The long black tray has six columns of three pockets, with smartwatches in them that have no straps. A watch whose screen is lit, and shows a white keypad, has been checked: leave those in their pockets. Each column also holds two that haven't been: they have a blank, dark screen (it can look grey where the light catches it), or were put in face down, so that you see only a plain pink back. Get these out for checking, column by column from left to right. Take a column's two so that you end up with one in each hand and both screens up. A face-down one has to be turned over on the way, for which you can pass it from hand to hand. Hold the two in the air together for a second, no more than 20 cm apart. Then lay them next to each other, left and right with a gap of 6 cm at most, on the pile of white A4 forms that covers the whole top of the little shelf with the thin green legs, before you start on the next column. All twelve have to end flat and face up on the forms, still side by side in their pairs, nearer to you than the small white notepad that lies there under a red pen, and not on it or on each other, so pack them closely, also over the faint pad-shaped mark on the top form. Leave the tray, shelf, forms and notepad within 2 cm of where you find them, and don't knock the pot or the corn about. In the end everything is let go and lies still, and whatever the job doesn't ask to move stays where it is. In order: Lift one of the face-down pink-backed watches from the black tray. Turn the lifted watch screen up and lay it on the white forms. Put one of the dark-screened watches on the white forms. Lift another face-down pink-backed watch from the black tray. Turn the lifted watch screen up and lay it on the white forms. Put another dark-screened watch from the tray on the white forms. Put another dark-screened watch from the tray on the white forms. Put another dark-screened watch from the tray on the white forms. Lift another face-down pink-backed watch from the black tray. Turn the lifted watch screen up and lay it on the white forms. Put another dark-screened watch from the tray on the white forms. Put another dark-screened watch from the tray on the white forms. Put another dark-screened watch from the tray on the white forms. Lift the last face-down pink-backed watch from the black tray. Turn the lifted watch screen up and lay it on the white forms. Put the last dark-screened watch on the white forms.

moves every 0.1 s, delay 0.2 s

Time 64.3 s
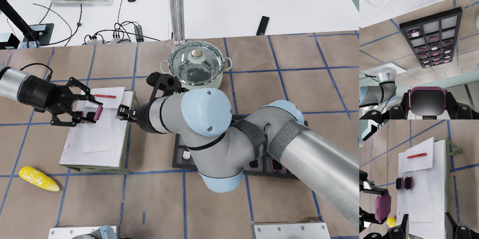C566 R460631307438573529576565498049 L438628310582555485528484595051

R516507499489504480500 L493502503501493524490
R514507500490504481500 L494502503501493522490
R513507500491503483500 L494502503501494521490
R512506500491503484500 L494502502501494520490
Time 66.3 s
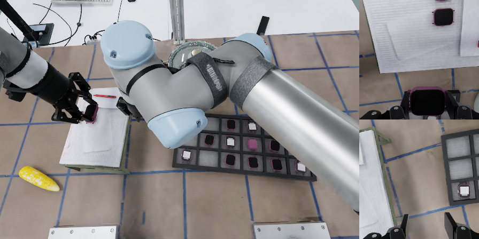C566 R472636308489599506597512477049 L431630312522597499512499599051

R504503500497501494500 L496501502501497513490
R503502500497501495500 L497501502501497512490
R503502500497501495500 L497501502501497512490
R503502500497501495500 L497501502500497511490
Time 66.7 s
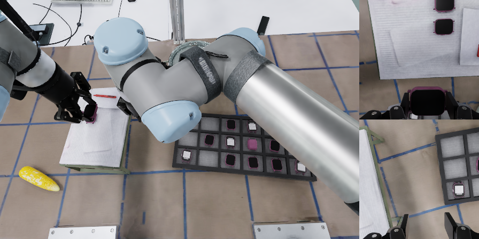C566 R473636308494600503597506476049 L430630312512599499509500600051

R503502500497501495500 L498501502500497509490
R502502500498501496500 L498501501500498507490
R502502500498500497500 L499501501500499504490
hold
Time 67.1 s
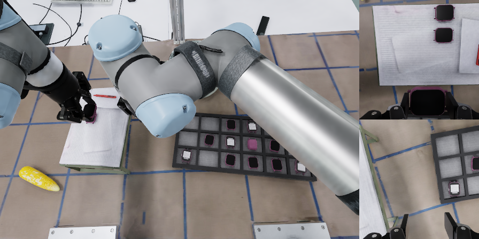C566 R474637308498600501597502475049 L429630313503600500507500600051

hold
hold
hold
hold
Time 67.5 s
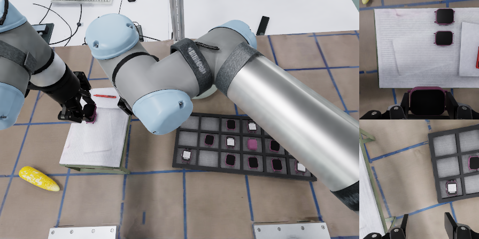C566 R474637308500600500597500475049 L429630313500600500506500600051

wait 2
R504507504
R517526513
R536555523
R560586531
R583611532
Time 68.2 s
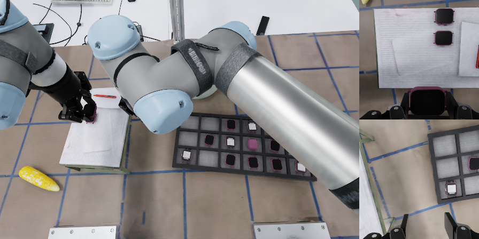C566 R476639309501600500597499475049 L429631313500600500506500600051

R572592524
R584600515
R591601503
R573580498
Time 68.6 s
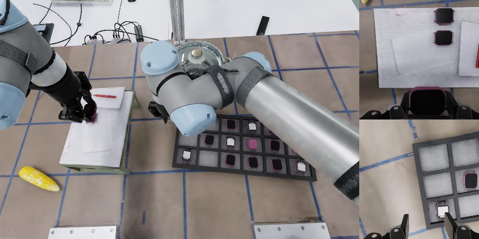C566 R491662317501600499597499475049 L429631313500600500506500600051

R576579490
R569570484
R558557483
R542539486
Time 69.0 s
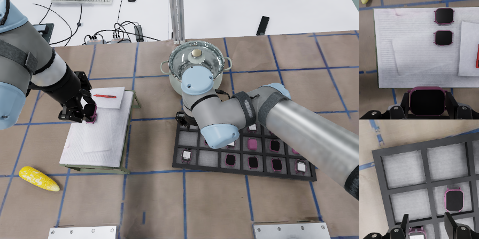C566 R510683317501600499597499475049 L429631313500600500506500600051

R526523490
R514512494
R507505497
R503502499
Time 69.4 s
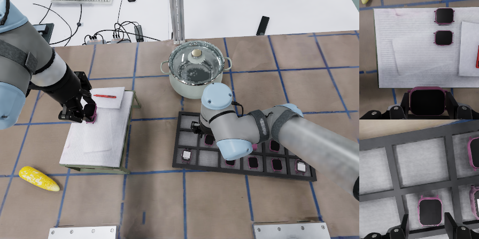C566 R522694314501600499597499475049 L429631313500600500506500600051

hold
hold
hold
hold
